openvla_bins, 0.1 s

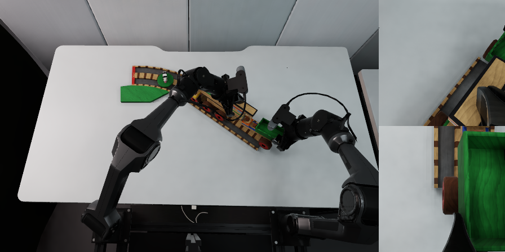R 316 33 885, -23 17 96, 63 -73 28, 52. L 176 -87 864, 71 19 68, 7 94 -34, 0. Camera 954, 0 -37 -93

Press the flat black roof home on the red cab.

128 129 130 128 128 128 92 128 128 128 128 128 128 0
